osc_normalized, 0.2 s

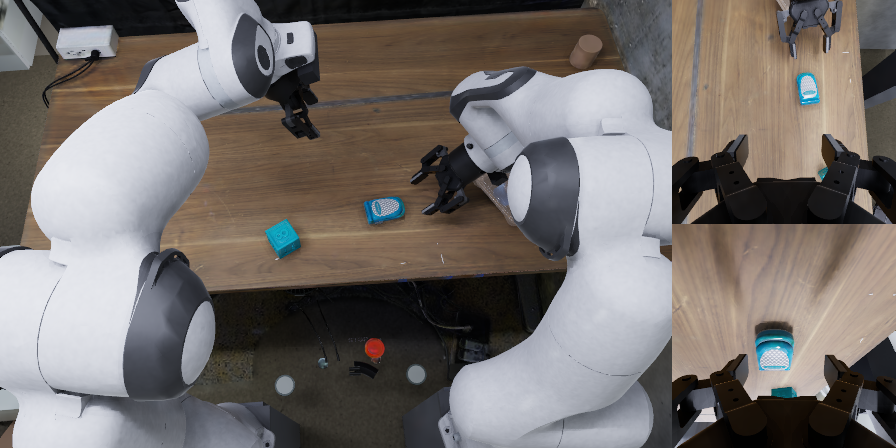R 458 -182 76, -14 64 -76, -98 -18 2, 68. L 524 39 299, -1 -39 -92, -100 1 0, 67. Camera -40 21 1085, 40 -1 -91, -7 -100 -2

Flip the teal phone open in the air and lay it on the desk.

[-0.002, 0.046, -0.033, 0.039, 0.013, -0.012, -0.62, 0.000, 0.000, 0.000, 0.000, 0.000, 0.000, -0.57]
